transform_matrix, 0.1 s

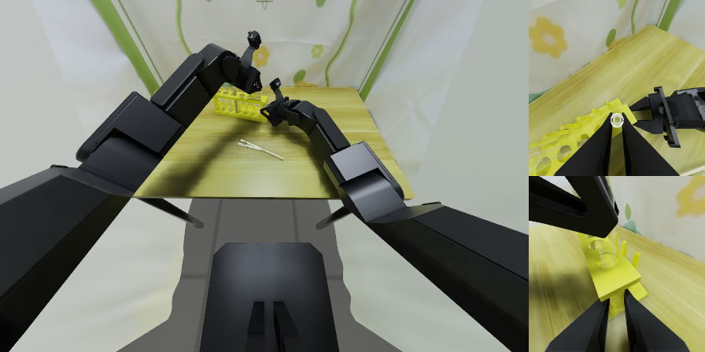R 733 22 44, 61 69 -38, 75 -66 0, 20. L 738 45 134, 54 -52 -66, -69 -72 0, 13. Base. Camera 217 26 426, 49 -1 -87, 0 -100 1
right matrix: 0.251 0.752 0.610 0.733 0.288 -0.659 0.695 0.022 0.924 0.002 -0.382 0.044; gripper: 0.020
left matrix: 0.475 -0.694 0.541 0.738 -0.458 -0.720 -0.521 0.045 0.751 -0.001 -0.660 0.134; gripper: 0.013
base: 0.000 0.000 0.000

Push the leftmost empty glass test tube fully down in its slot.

right gripper: 0.015
left matrix: 0.476 -0.694 0.540 0.738 -0.463 -0.720 -0.517 0.045 0.748 -0.004 -0.664 0.131; gripper: 0.008
base: 0.000 0.000 -0.001
